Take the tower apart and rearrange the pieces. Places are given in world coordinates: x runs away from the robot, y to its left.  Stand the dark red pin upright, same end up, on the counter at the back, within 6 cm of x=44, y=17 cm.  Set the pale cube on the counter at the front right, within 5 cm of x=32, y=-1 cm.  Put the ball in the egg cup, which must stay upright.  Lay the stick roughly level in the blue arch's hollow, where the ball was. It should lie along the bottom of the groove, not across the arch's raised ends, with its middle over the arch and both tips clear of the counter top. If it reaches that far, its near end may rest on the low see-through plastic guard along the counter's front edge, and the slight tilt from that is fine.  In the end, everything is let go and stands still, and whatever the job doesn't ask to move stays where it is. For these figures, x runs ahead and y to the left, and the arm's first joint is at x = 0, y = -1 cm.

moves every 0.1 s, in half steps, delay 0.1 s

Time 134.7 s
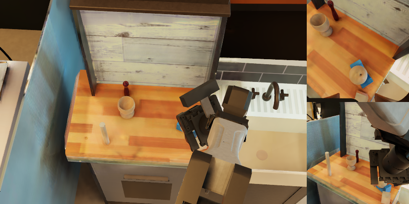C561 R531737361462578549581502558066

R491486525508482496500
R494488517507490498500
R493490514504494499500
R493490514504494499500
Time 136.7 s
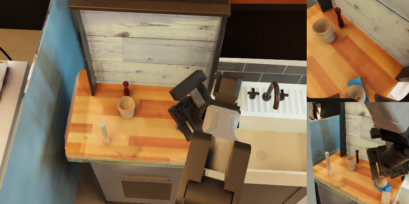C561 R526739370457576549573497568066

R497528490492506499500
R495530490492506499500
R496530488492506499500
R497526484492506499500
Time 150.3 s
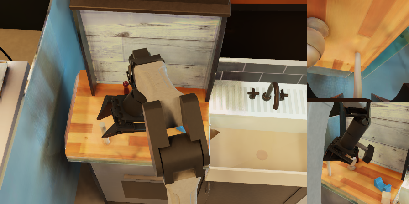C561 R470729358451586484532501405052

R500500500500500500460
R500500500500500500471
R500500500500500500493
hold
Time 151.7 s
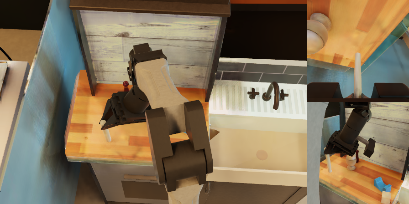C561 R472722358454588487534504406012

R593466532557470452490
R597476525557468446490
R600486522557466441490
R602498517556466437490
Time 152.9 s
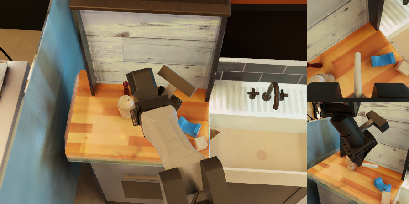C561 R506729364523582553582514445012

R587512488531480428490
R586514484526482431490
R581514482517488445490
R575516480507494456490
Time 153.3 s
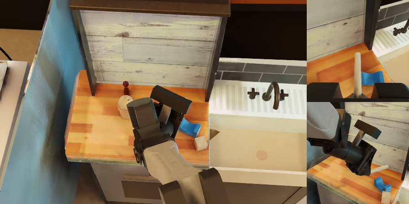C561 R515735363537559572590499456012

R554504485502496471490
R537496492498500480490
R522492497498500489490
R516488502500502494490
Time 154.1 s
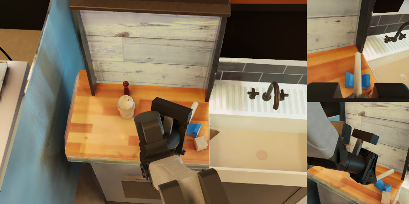C561 R522738361542552574590485459012

R503490503
R501492503
R499494504
R499496502
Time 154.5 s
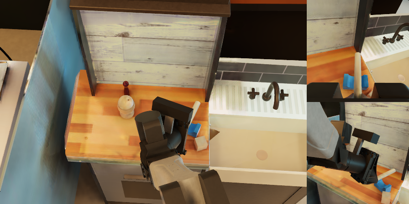C561 R523737361544551574589485458012

hold
hold
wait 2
R499516502
R499530504
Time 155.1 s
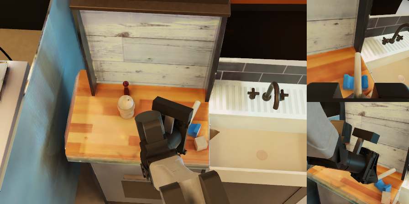C561 R523736361543550575589486458012

R500534500
R505550485490498499490
R505548485492498499490
R503546486490498499490
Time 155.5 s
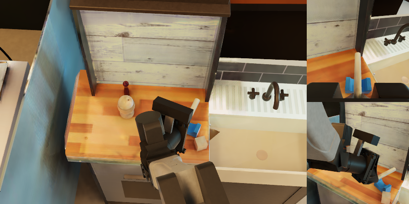C561 R523738363543548576589488457012

R501546485490498499490
R498536487492498499490
R498536487492498499490
R500536487492498499490
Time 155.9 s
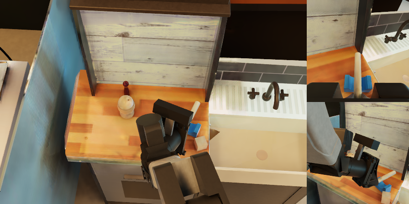C561 R523741363544549576589488456012

R498540487492498499490
R499538485492498499490
R499532485492498499490
R499526485494498500490
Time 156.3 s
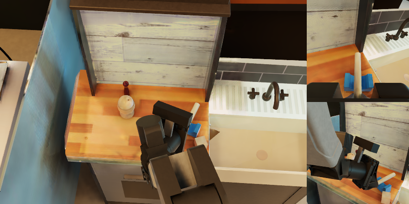C561 R523744363544549575589487457012

R498522487494498500490
R500522487494498500490
R498522487494498500490
R498518489494498500490
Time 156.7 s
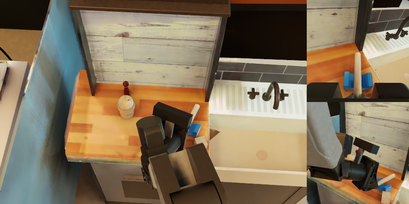C561 R523745362544550575589486457012

R498510495
R496504501
hold
hold
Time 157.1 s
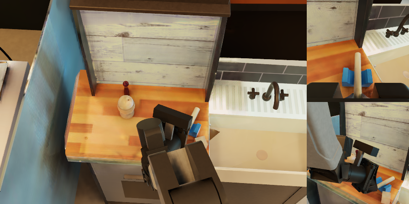C561 R523747361544551574589485457012

hold
hold
R500500500500500500522
R500498500500500500522
R500500500500500500520
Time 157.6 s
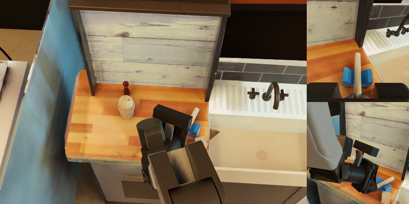C561 R523747361543551574589485458024

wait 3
R501492504504500501500
R502484507506502502500
R501464515513502505500
R500444523521502507500
R493424514523502508500
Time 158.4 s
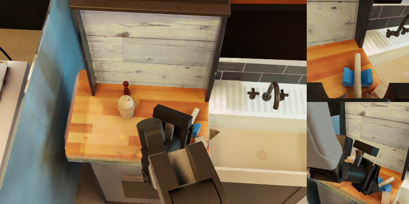C561 R523745362543550575590487457034

R489420500518500504500
R479418480514500503522
R474414465514502503522
R475420470515504505510
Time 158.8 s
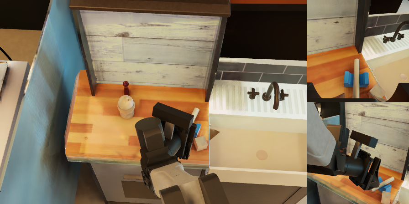C561 R521737358541549576590488459052

R481424483519508507500
R487442500519508507500
R492454512517508506500
R497462516514506503500
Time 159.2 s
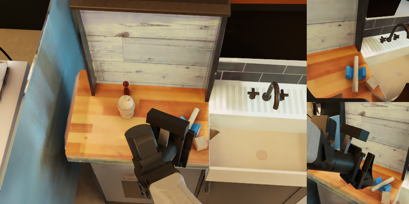C561 R519731352541549577590489458055

R497466516512504502500
R495468515512504502500
R495468515512502502500
R495472513509502503500
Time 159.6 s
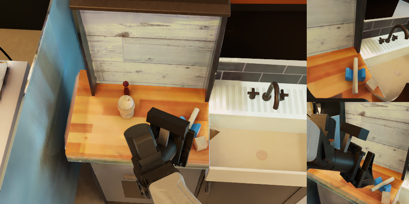C561 R519729353543547577590490457055

R497482508506502502500
R499492504
hold
hold
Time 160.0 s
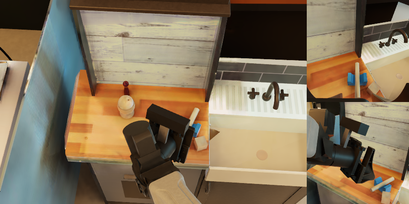C561 R518726354543544579589493455055

hold
hold
hold
hold
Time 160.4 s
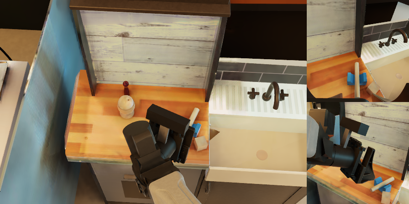C561 R518726354543545579589493455055

hold
hold
hold
hold
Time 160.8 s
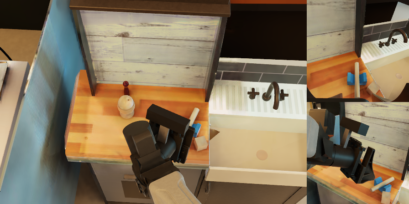C561 R519727354543545578589493455055

hold
hold
hold
hold
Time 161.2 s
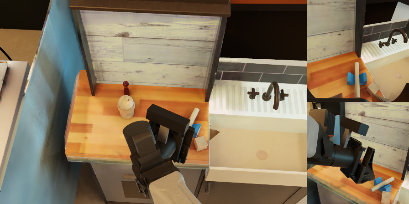C561 R519727354543545578589493455055

done
